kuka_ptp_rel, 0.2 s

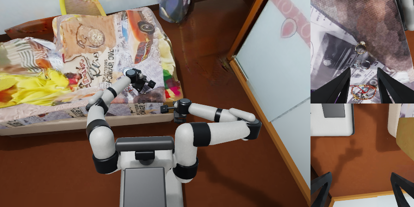R joints -53 73 -74 -142 -6 59 -58, 294 -180 118, -4 0 -100, 100 -2 -4, 89. L joints -50 15 -55 -68 -31 14 -82, 530 53 57, -8 -2 -100, -92 40 6, 40. Camera -156 -25 1171, 45 -2 -89, -3 -100 0

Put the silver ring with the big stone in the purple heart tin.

R: GRIP(89.6)
L: PTP_REL {A1 1.06, A2 -0.59, A3 0.00, A4 1.32, A5 -0.94, A6 -0.92, A7 1.21}
L: GRIP(40.7)
